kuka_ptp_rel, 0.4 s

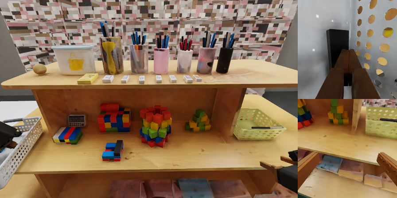R joints 138 -69 62 149 17 -108 -146, 437 -376 111, 85 24 -47, 26 -96 0, 72. L joints -60 18 57 -91 -134 59 -15, 555 553 34, 29 -50 -81, 17 -81 56, 0. Base. Camera 132 -3 482, 89 3 -46, 2 -100 -1

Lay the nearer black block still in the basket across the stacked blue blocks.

L: PTP_REL {A1 -0.62, A2 -2.39, A3 -0.02, A4 4.01, A5 -0.19, A6 4.12, A7 4.17}
SET_base({forward 0.0, left 0.0, turn_left -0.05})
